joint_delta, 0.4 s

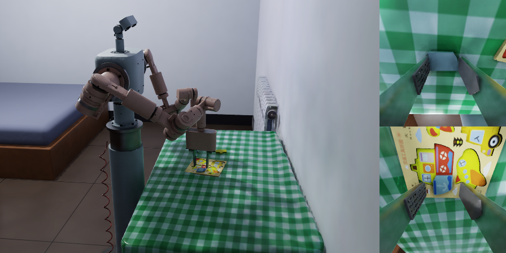R joints -33 97 30 -67 45 102 -18, 396 -59 40, 2 1 -100, 98 -20 1, 57. L joints -110 -95 149 -110 -16 122 -67, 343 186 15, 1 -1 -100, 0 -100 1, 48. Camera 518 -1776 869, -10 93 -34, 99 10 0

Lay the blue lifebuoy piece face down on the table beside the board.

R499507481531501476497501 L500500500500500500500495
